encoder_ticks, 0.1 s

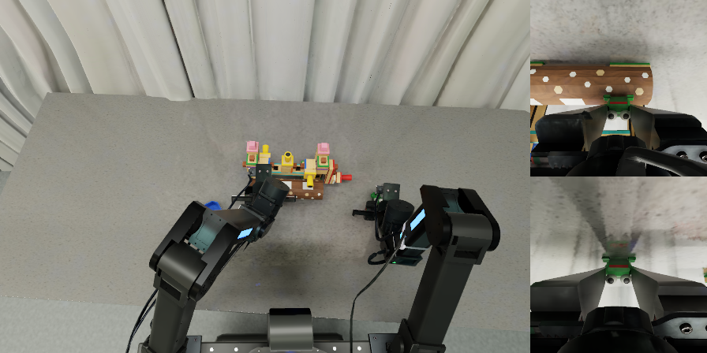R joints -7 131 33 59 1 0, 400 -297 19, 76 -10 -64, 13 99 0, 28. L joints -33 123 58 15 -21 -24, 424 46 80, 70 -2 -72, 3 100 1, 28. Camera 55 30 936, 43 1 -90, -1 -100 -2
1971,3537,2419,2717,2060,2050,28,1668,3447,2703,2223,1808,1776,28

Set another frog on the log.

1971,3537,2419,2717,2060,2050,0,1668,3457,2705,2239,1810,1780,0
